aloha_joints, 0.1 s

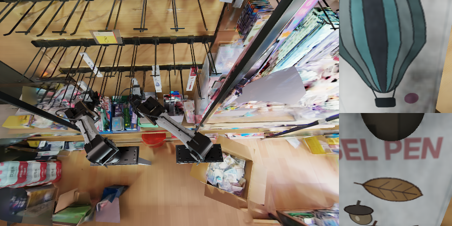R joints 46 201 134 52 43 9, 508 166 285, 98 2 -18, 3 -100 3, 31. L joints 45 204 128 70 44 3, 486 510 274, 100 1 -8, 2 -100 3, 32. Camera -56 -54 1129, 39 -1 -92, -3 -100 0
[0.782, 3.559, 2.227, 1.218, 0.765, 0.054, 0.32, 0.801, 3.504, 2.345, 0.901, 0.759, 0.155, 0.32]

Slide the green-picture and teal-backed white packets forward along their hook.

[0.860, 3.447, 1.960, 1.335, 0.851, 0.093, 0.22, 0.858, 3.396, 2.101, 1.014, 0.825, 0.197, 0.22]
